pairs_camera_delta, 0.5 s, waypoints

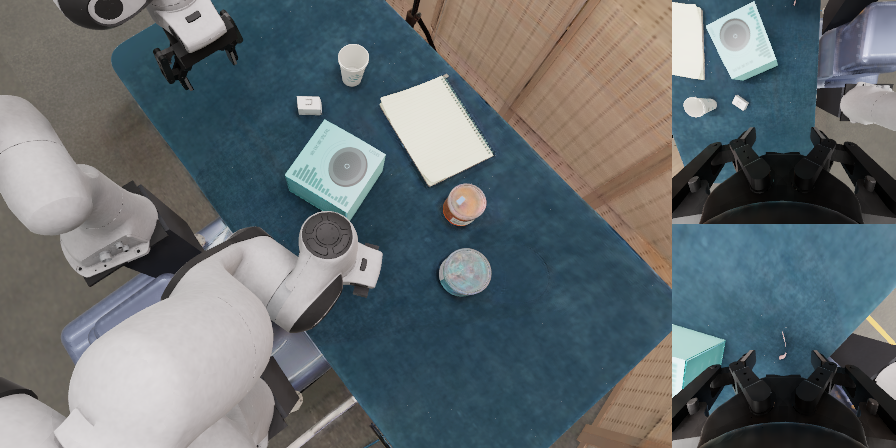R -10 105 889, 0 28 96, -25 93 -27, 85. L -228 -276 774, 1 28 96, -81 57 -16, 85. Camera 968, 0 -28 -96

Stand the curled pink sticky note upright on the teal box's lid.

R: position x=-5 y=+3 z=+15 rotation rx=+0.0 ry=-2.6 rz=-7.5
